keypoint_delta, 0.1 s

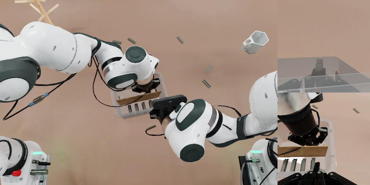R 82 904 290, -15 74 65, 98 1 21, 0. L 30 1014 398, 15 99 2, 96 -15 22, 16. Camera 1037, -1 93 36, 100 1 0

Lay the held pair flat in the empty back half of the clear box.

R504502499500502498500502498 L500501499485502497515497504
